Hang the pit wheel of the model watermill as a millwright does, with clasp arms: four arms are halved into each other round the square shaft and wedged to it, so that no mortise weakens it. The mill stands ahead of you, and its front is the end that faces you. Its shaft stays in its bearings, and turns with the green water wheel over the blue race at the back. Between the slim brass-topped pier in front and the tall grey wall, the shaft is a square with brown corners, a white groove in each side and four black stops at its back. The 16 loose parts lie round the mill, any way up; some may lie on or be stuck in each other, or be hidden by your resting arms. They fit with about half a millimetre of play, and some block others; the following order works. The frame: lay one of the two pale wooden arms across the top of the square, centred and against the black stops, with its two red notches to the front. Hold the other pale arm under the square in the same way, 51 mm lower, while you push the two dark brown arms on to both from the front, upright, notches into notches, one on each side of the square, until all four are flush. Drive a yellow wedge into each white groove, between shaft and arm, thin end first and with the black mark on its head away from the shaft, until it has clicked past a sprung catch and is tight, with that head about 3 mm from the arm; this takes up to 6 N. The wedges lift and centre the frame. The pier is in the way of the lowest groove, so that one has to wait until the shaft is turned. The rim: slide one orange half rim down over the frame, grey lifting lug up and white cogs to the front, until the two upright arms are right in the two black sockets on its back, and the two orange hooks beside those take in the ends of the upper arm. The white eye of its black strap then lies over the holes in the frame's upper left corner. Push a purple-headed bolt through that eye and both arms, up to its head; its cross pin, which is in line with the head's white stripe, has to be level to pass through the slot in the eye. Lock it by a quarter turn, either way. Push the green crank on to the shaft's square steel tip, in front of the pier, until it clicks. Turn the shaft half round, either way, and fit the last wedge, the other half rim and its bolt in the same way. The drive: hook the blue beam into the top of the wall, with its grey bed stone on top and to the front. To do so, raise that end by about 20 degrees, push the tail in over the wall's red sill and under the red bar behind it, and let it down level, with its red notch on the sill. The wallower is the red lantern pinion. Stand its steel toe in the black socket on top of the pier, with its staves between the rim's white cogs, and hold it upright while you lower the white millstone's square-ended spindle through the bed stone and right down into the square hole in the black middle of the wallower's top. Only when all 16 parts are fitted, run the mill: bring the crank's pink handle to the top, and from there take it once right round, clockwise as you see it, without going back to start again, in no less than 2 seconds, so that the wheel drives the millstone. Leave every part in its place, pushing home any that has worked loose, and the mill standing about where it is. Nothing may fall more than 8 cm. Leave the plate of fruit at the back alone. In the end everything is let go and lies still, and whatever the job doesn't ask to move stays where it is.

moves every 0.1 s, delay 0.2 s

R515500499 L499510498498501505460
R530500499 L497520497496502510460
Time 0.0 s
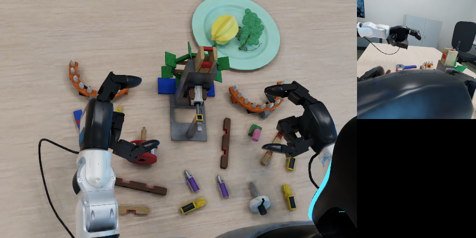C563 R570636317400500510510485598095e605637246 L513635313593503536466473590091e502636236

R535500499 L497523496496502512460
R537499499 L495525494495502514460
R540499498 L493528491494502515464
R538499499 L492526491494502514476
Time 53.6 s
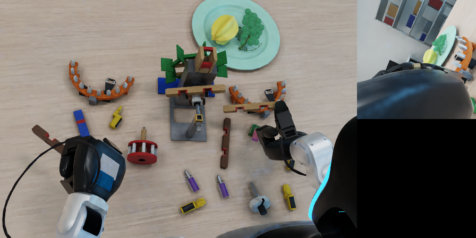C563 R585654332487497599541591508011e604638257 L488653294459587530559500581013e473603239

R487502501494497508492
R487502501494497508492
R490500500497497505492e490503502
R492499500499498503492e490503501
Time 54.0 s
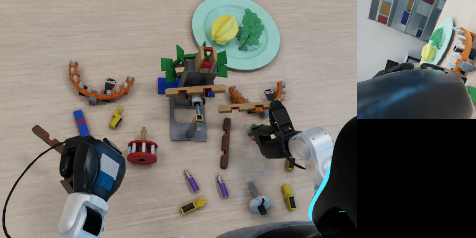C563 R582655332485504599534594501011e603638259 L488653294459587530559500581013e473603239

R494498500
R498499500
R496499500
R495499500
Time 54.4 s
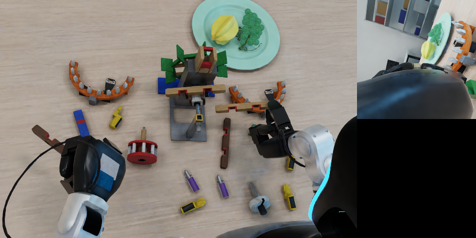C563 R581655332485505599531595500011e601638259 L488653294459587530559500581013e473603239

R496499500
R497499500
R497499500
R498498501
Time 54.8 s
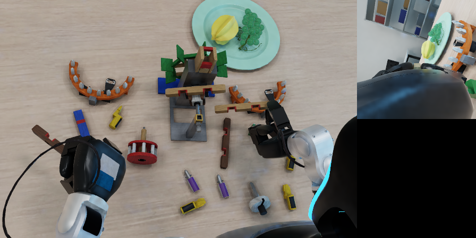C563 R581655332484505599531595500011e601638259 L488653294459587530559500581013e473603239

R499498501
hold
hold
hold
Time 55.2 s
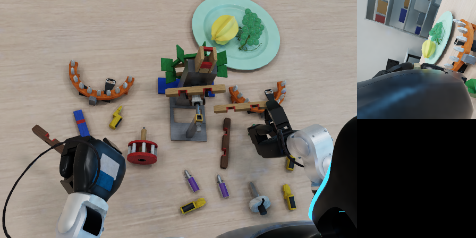C563 R580655332484505599531595501011e600638259 L488653294459587530559500581013e473603239

hold
R495501500499500500492
R490503501498500500492
R479507501
R472512501
R469514502
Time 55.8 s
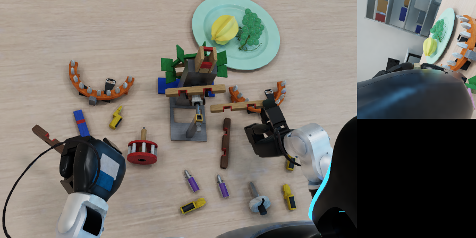C563 R575656332483506598530595500011e597639260 L488653294459587530559500581013e473603239

R471513502
R481509502
R484507502
R484505503
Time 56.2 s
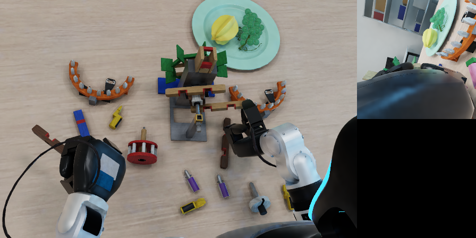C563 R566659333484506598531595499011e591639262 L488653294459587530559500581013e473603239

R484506503
R490504502
R492504501
R491503501
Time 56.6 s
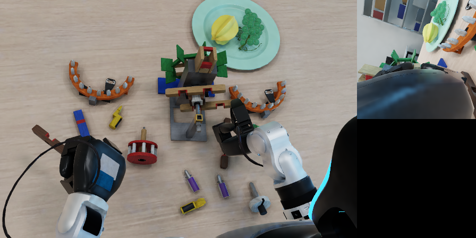C563 R562660334484506599531595499011e588639263 L488653294459587530559500581013e473603239

R490503501
R490502502
R490502502
R490503502
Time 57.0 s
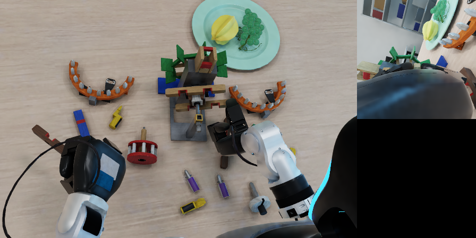C563 R560661334484506599531595499011e586639264 L488653294459587530559500581013e473603239

R493502500
R495501499
R497500500
R497500500
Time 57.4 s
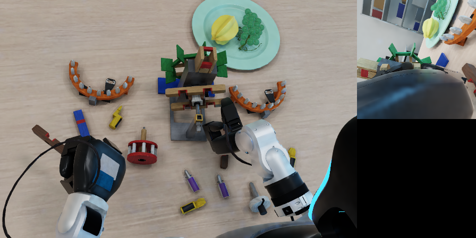C563 R558662335484507599531595499011e585638264 L488653294459587530559500581013e473603239

R497500500
R497500499
R498500499
hold
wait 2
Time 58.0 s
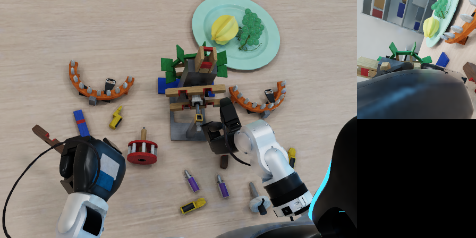C563 R557662335484506598532595499011e585638264 L488653294459587530559500581013e473602240

R500500502 L501496504498498493490
R499499503 L502492507495496485490
R499499505 L507487512493495479490
R500498505 L510484515492495477490
R501499503 L514482518492495477490
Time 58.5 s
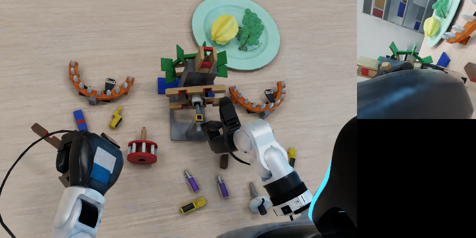C563 R556661335483506598532595500011e585638265 L487651297470592525556496583013e473599242

L516482519492494477490
L519482520493494477490
L519481521493495478490
L520483519493495478490
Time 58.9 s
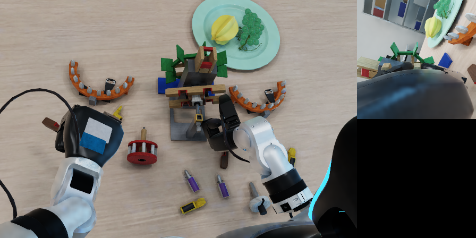C563 R557661336483506598532595500011e584638266 L493644304497599515547488588013e472594246

L520485518492494478490
L521487516492495478490
L522489515492495478490
L522493512492495479490
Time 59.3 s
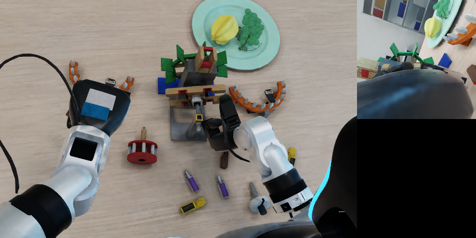C563 R557661336484506598532595499011e584638266 L499639311520598509538484591013e472597248

L522495510491495479490
L521498508491494480490
L520500508492494479490
L521503506492494479490
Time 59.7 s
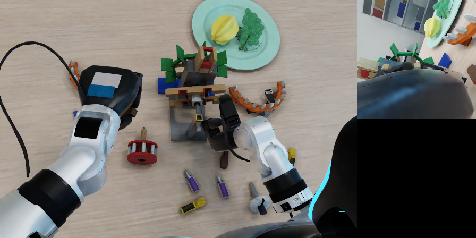C563 R557661336484506598532595499011e584638266 L507637315545589503528483594013e474605252

L521504506492495479490
L521505506493495479490
L520507505493495479490
L520508506493494479490
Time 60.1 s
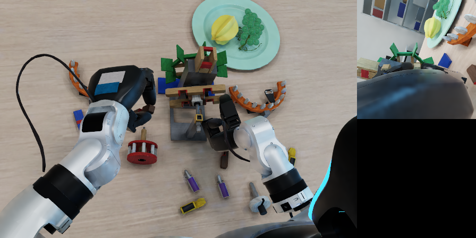C563 R557661336484506598532595499011e584638266 L515639317567575499518485597013e477614255

L520509507494494479490
L518510509494495479490
L517511510494495479490
L516510513494496480490
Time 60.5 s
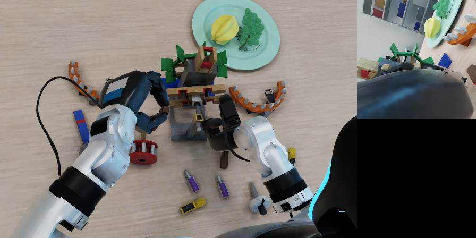C563 R557661336484506598532595499011e584638266 L522644319584555499507491599013e482622256

L514508514495496481490
L511505512497498486490
L508502511498499489490
L507499511499499491490
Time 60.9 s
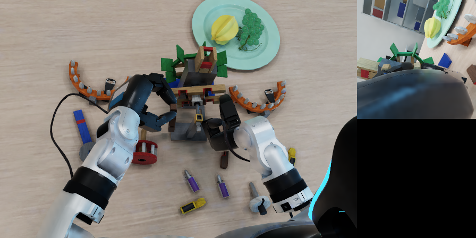C563 R557661336484506598532595499011e584638266 L526649323593536502499497600013e488628258

L507498510499499491490
L506497509499499492490
L505496510500500492490
L505495510500500493490
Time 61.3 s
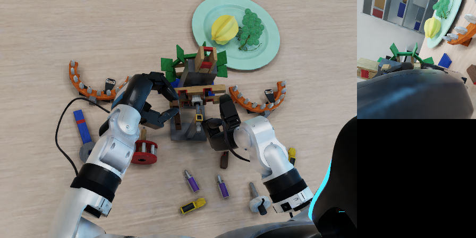C563 R557661336484506598532595499011e584638266 L528651325596528503497501600013e491629260

L506495510500499493490
L505495507501500494490
L504494505502500496490
L503493504502501497490
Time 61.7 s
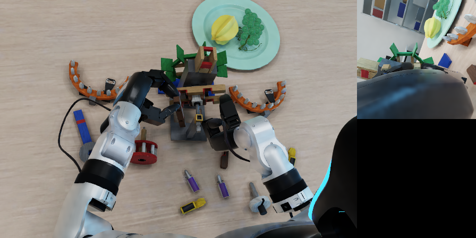C563 R557661336484506598532595499011e584638266 L528652328597522504495503600013e492630262

L504492503502501498490
L504492503502501498490
L505492502502501498490
L504493502502501498490
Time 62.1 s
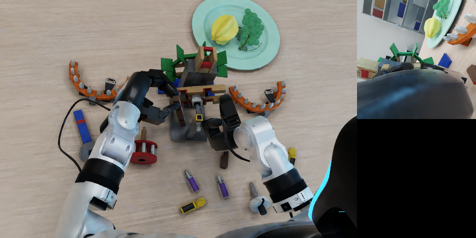C563 R557661336484506598532595499011e584638266 L528652328597522504495503600013e493630262

L502496501
L501498501
hold
hold
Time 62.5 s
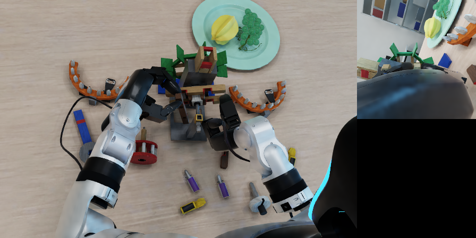C563 R557661336484506598532595499011e584638266 L529650329598520504496501600013e493630263

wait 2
L500500501
L501500502499500501490
L501500504
L501501505
L501502504
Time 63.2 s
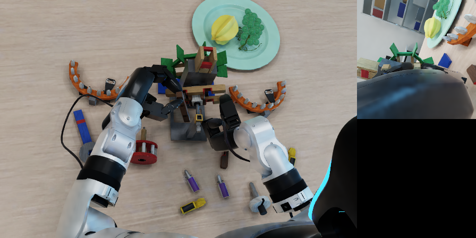C563 R557661336484506598532595499011e584638266 L529649330598520504496501600013e493630263

L501503504
L501502504
L502502504
L502502503
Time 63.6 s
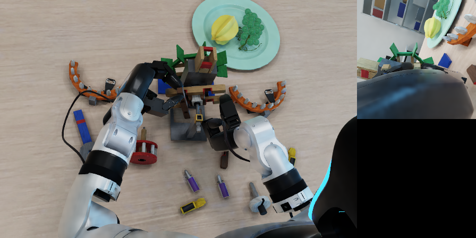C563 R557661336484506598532595499011e584638266 L530649332598520504496501600013e494630265

L502502503498500501490
L501502504
L501502505
L500502505
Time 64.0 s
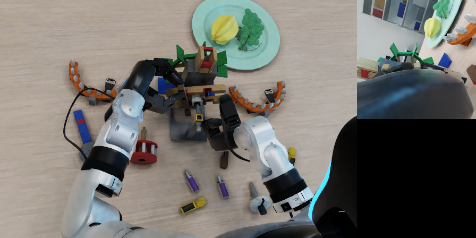C563 R557661336484506598532595499011e584638266 L530649333598520504496502600013e495629267

L500502505499501501490
L501502503
L501502502
L501502502
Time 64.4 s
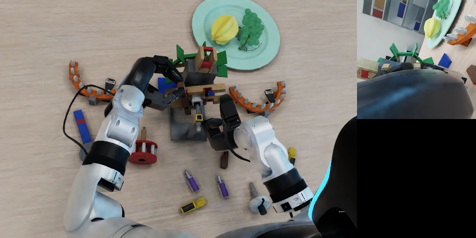C563 R557661336484506598532595499011e584638266 L530650335598519502497505600013e495629269

L501503503
L501502504
L500501502502500501490
L500501502504499501490
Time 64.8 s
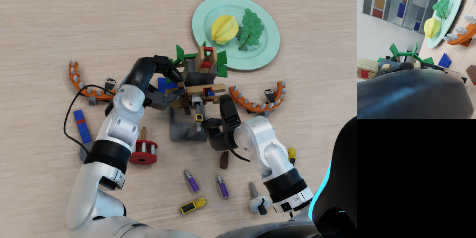C563 R557661336484506598532595499011e584638266 L530650335598520503496504600013e496629269

L501501503506498501490
L500501502505499501490
hold
hold
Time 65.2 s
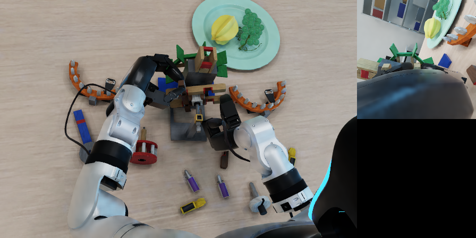C563 R557661336484506599532595499011e584638266 L530650336598519505496499600013e496629269

hold
hold
hold
hold
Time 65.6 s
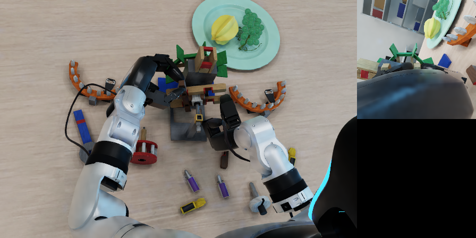C563 R557661336484506599532595499011e584638266 L530650336598520504496499600013e496630269

L499501501500499500520
L499501501500499500520
L499501500499499500514
L502500498499501500511
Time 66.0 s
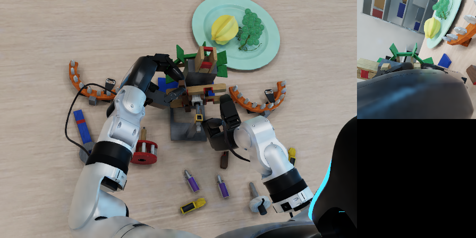C563 R557661336484506598532595499011e584638266 L530650337598521507494497600019e497630269

L502500498499501500508
L501500498499501499507
L501500499500501500506
L500500499500500500505
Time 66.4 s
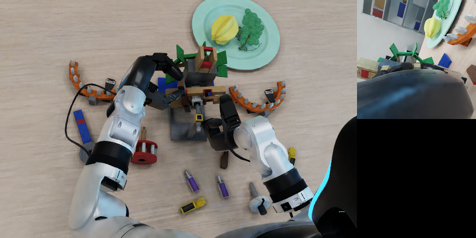C563 R557661336484506598532595499011e584638266 L530650336598520506494498600023e497630269

L500500500500500500505
L495498501500500500505
L491496501500500500505
L488495502500500500505
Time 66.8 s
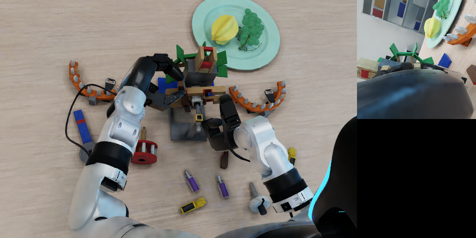C563 R557661336484506598532595499011e584638266 L530650336598520505495498600024e496629269

L489494502500500499505
L491495502500500499505
L491495502
L491495502
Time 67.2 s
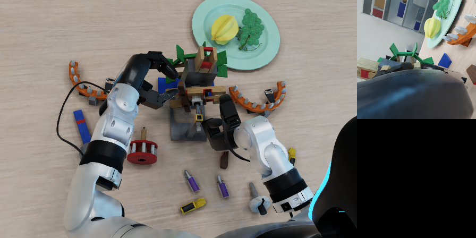C563 R557661336484506598532595499011e584638266 L526649336598521505495499600024e495629269

L492495502
L493496502
L496497502
L498497502
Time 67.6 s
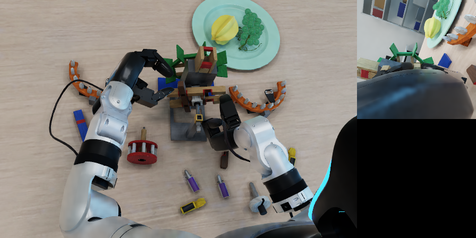C563 R557661336484506598532595499011e584638266 L524648336598521505495499600024e494628269

L499497501
L499497501
L499498501
L498499501
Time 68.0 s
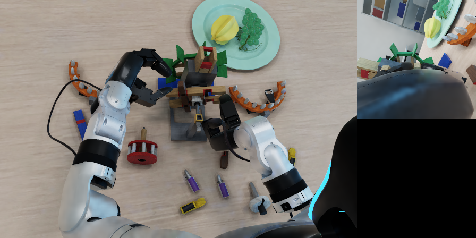C563 R557661336484506598532595499011e584638266 L524648336598521505495499600024e493628269

L499499501
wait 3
R500500500499500500522
R500500500499500500522
R500500500499500500515
R500500501500500500511
